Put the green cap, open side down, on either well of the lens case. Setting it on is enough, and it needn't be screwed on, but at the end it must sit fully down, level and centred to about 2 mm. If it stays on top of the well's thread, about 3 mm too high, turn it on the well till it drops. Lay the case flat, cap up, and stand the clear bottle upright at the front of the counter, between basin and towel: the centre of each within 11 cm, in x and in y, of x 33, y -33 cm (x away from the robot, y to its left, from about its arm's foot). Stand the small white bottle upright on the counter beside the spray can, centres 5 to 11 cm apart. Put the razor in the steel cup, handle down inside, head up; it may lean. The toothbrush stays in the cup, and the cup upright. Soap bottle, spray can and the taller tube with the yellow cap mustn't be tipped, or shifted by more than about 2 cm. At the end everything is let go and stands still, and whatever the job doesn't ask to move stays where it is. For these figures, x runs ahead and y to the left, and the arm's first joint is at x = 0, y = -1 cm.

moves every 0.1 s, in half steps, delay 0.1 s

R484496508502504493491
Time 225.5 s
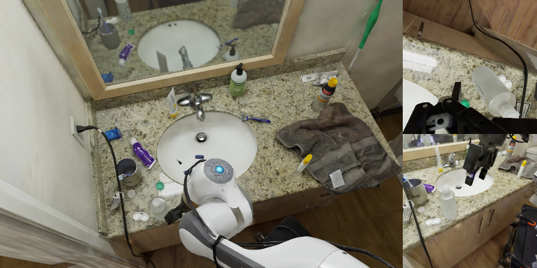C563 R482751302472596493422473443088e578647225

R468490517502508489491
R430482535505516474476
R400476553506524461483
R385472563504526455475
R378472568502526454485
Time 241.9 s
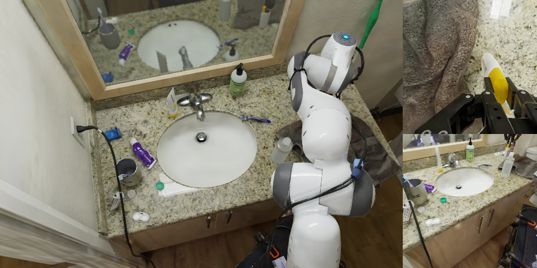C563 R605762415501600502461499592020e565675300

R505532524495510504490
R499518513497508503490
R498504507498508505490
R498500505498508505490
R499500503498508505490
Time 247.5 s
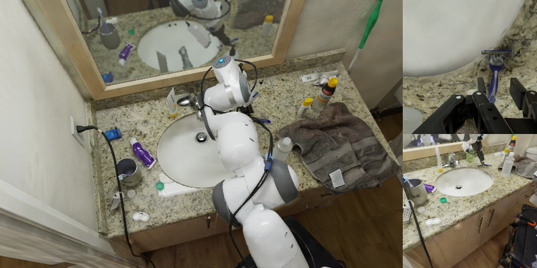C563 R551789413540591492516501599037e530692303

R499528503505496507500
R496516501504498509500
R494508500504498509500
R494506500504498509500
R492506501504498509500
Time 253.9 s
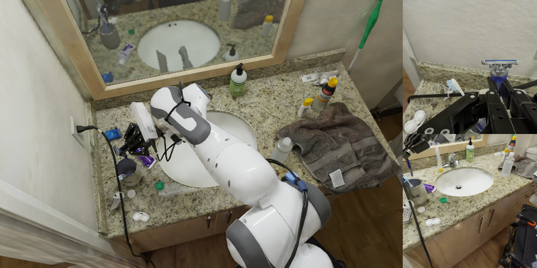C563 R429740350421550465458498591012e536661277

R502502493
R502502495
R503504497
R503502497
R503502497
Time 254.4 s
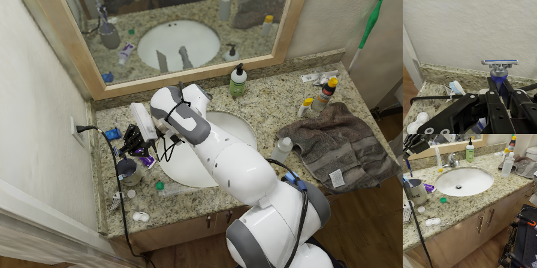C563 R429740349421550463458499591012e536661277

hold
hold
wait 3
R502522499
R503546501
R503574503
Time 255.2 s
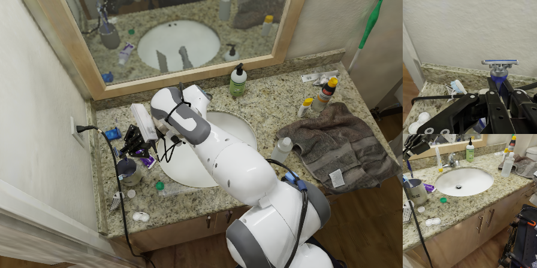C563 R430742349421549463458501591012e535661277

R500596506
R497600510
R494598513506500500490
R494578513506500500490
R492562514506500500490
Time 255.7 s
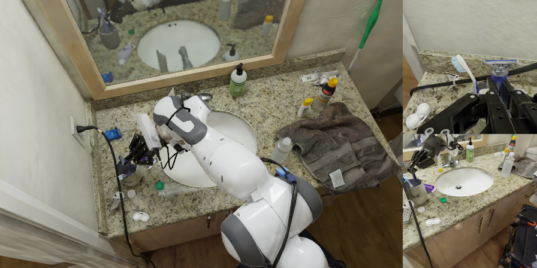C563 R431756348422549462458503591012e533665281

R492544514507500502490
R493534516509500501490
R493522516509500501490
R493516516509500501490
R493512516509500501532
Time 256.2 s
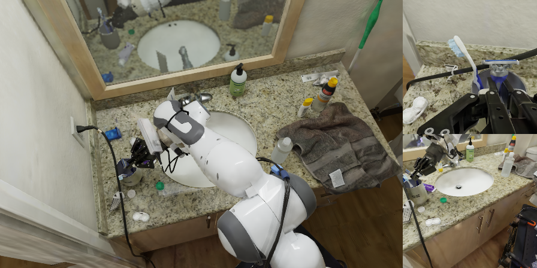C563 R431762348422549462458504591012e532667283

R493512516507500502532
R493512516507500502531
R492512514507500502522
R494512513506500500513
R495508508
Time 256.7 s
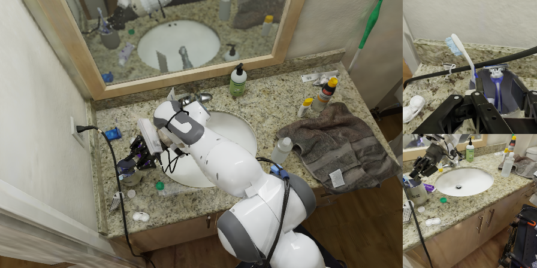C563 R431763348421549463458502591042e531667283

R494504507
R496500506
R497500503
hold
hold
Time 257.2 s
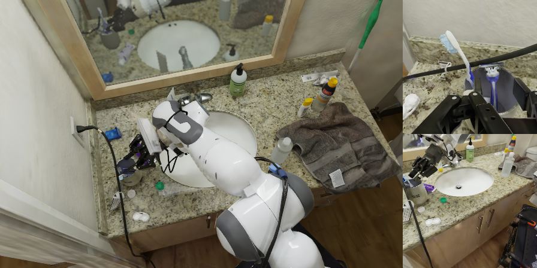C563 R430764350421550464458500591044e531668284

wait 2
R513470501
R524440506
R535432491505506490500
R549430471505514479500
R554470430511526462500
R555512391514536447500
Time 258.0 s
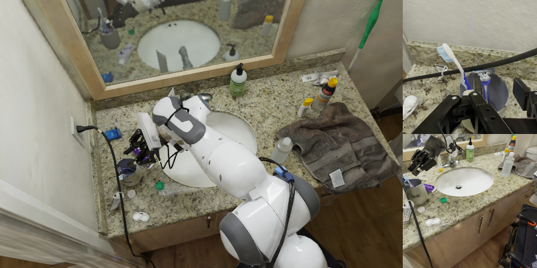C563 R431757352422554469462498592044e533664279

R554542357514542437500
R555554342513544433500
R555552348510540436500
R553546364508538441500
R546542386503536447500
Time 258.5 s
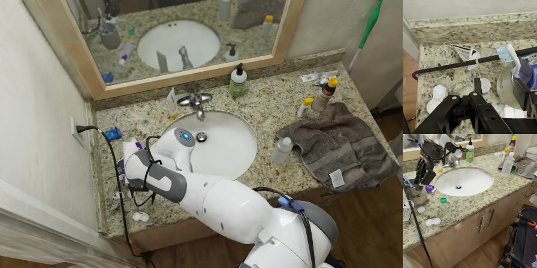C563 R435765331444582492485500599044e536653261

R540542403502534450500
R532548415499532453500
R526554422500530455500
R523562442500524466500
R523574459499518475500
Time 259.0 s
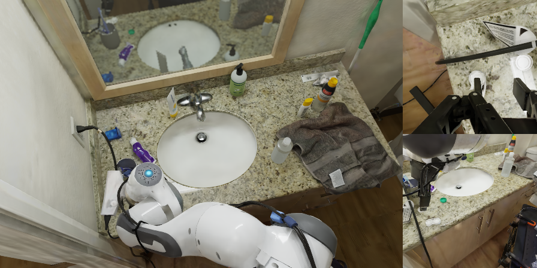C563 R436774314470595501503500600044e536652254

R525560482498512484500
R525540499498508488500
R521518505500504494500
R516504507
R512498504
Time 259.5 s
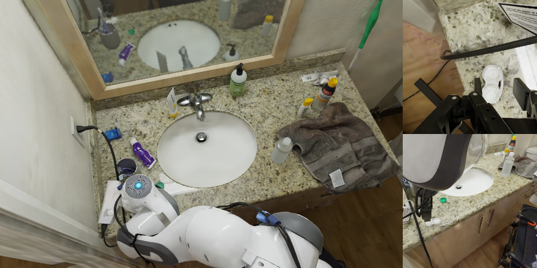C563 R438783309478598501509501600044e531653255

R511498502
R511498500
R507498497
R507498495
R507498495
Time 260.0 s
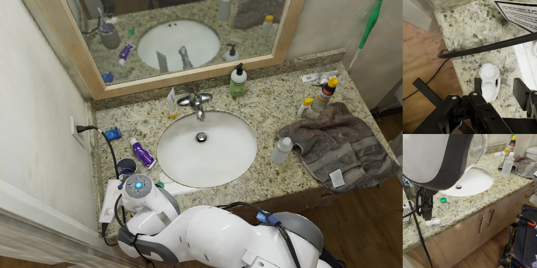C563 R439783311479598502509500600044e531653254

R507498495
R507498495
R507498495
R507498495
R505498496
R505498496
hold
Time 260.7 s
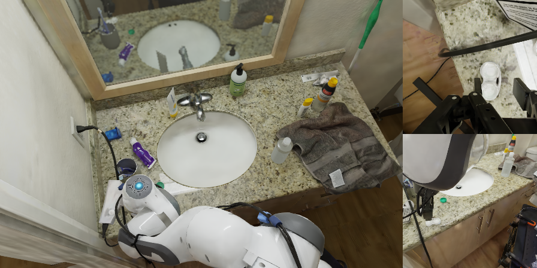C563 R439782310479598502510500600044e532653254

hold
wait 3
R501526502500504500500
R501550502500508500500
R501562502500508500500
R494568507503508501500
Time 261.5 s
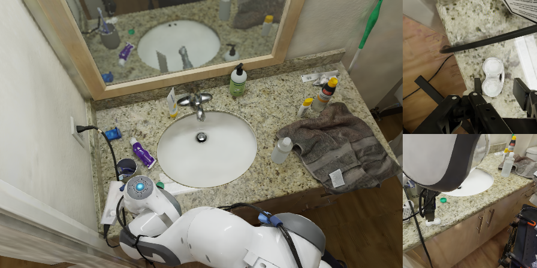C563 R441784309480598501511501599044e532653254

R488560507503506503500
R483550506502504506500
R481534507502504506500
R481522505500504506500
R481514505500502506500
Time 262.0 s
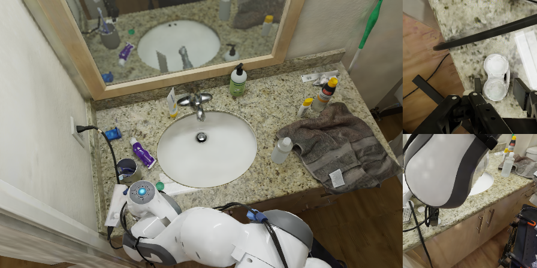C563 R442792309482598502513500599044e528655256

R481510505500502506500
R479510506502502506500
R479510506502502506500
R482512505
R486510503
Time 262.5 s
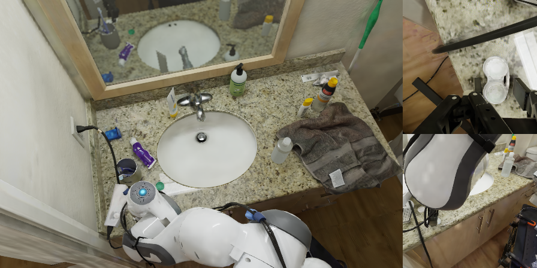C563 R442792309481598503514500599044e527656256

R491506504
R493502505
R495498504
hold
hold
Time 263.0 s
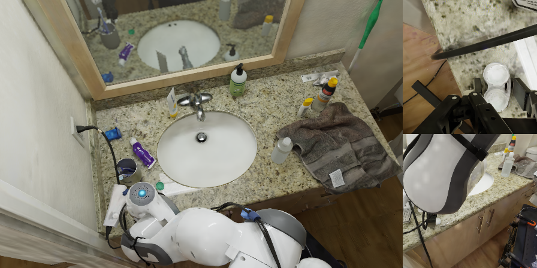C563 R440794310480598503514500599044e525657257

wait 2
R504500499
R504500499
R504500499
R504500499
R504500499
R504500499498500501460
R504500499498500501460
R504500499500500500461
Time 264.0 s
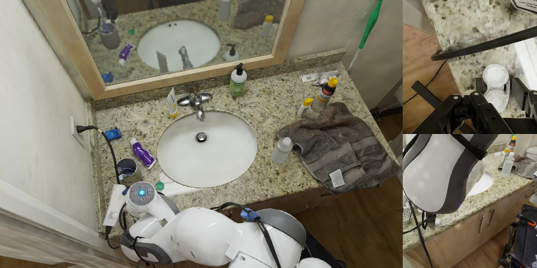C563 R439794310479598503514500599036e525657257

R504500499499500498471
R506502498499500498478
R506502498499500498478
R506502498499500498478
R506502498
R506502498
R506502498
R506502498
R504502499
R504502499
R504502499
hold
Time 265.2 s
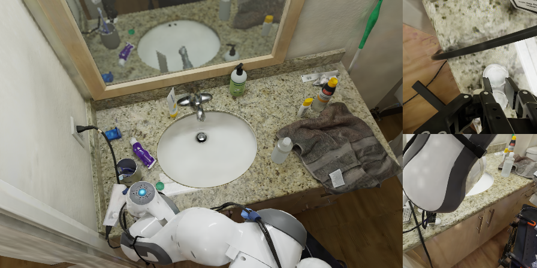C563 R440794310479598503514500599024e525657257

hold
hold
R505472502
R510444503
R543430524
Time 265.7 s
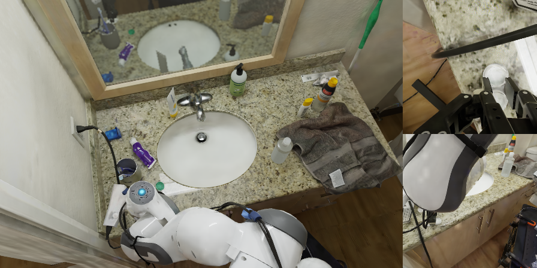C563 R440794310480598503513500599024e526657257

R571418546
R612428562
R639444571503498503490
R654458565
R655468558501494504490
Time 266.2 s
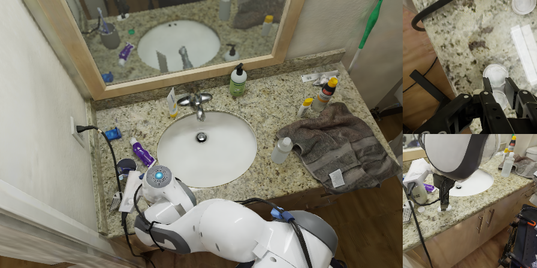C563 R457785319483598502515501599024e537651255

R654472544502494506490
R653474536503494507490
R652476527503494507490
R652474523504494509490
R651474519504494509490
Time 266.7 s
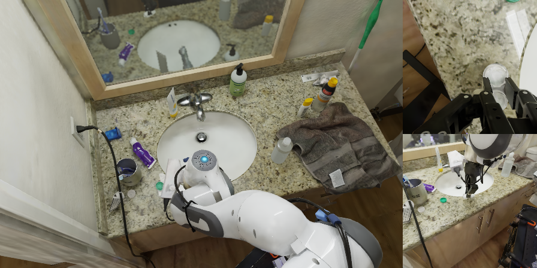C563 R486785328484599501514501599023e549648253

R653474519504494509490
R653476520504494509490
R655476524505494509490
R655478530505494509490
R653480536507494508490
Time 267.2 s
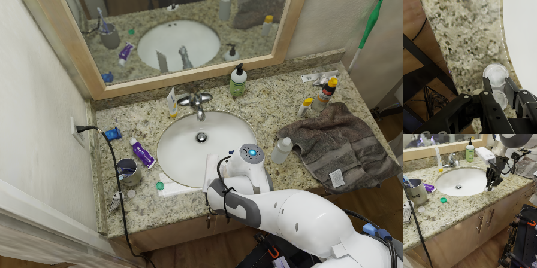C563 R518785332483599500513502599023e562646249

R647484542507494506490
R642488546507494506490
R618498545506494504490
R597506546506494504490
R564518544505494502490
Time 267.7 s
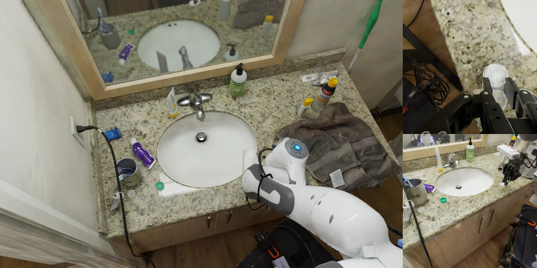C563 R549785336480598500511502599023e569646247

R538530543505496502490
R519534540
R511532541506498500490
R506526543507498497490
R504518544509498496490
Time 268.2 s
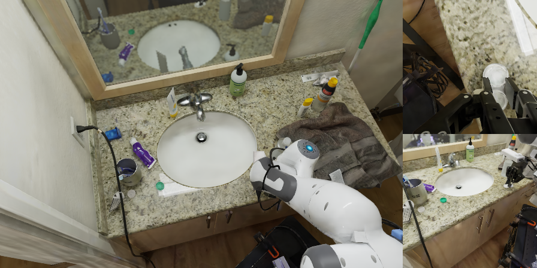C563 R555791336478598498509504599023e567646252

R504510544510500498490
R502506544510500498490
R503502542510500498490
R504502539510500498490
R504502537510500498524
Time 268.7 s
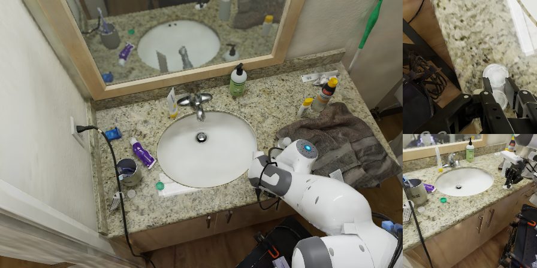C563 R555793337478598497509505599023e564647256

R505502535510500498524
R505502535509500496524
R505500536509500496517
R501498532509500496508
R502496523506500500500
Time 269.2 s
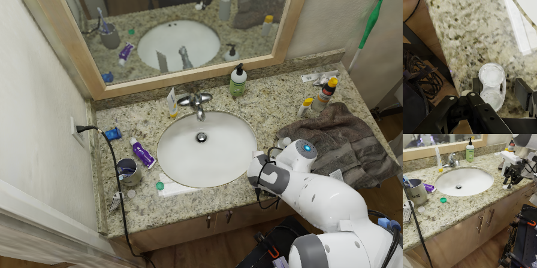C563 R556794338479598499509503600048e563647257

R501498513
R502498506
hold
hold
R499498496
